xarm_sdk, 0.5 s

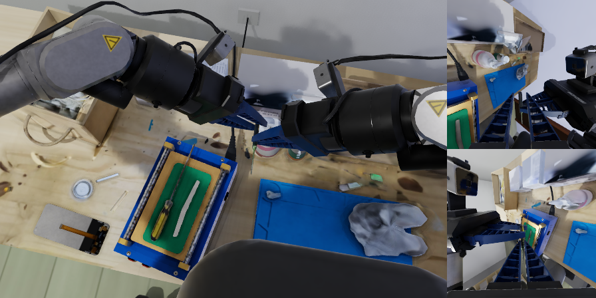R 349 -2 261, 0 77 -64, 1 -64 -77, 7. L 377 11 257, 0 -79 -62, 1 -62 79, 25. Camera 131 23 848, 31 5 -95, 17 -99 0
right.set_servo_cartesian([349.1, -1.6, 261.0, -130.0, -0.1, 0.4])
right.set_gripper_position(57)
left.set_servo_cartesian([377.4, 11.0, 256.8, 128.2, 0.3, 0.3])
left.set_gripper_position(209)

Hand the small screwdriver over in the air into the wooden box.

right.set_servo_cartesian([349.2, -1.7, 261.0, -130.0, -0.1, 0.4])
right.set_gripper_position(0)
left.set_servo_cartesian([377.2, 8.0, 255.1, 128.1, 0.1, 0.2])
left.set_gripper_position(0)
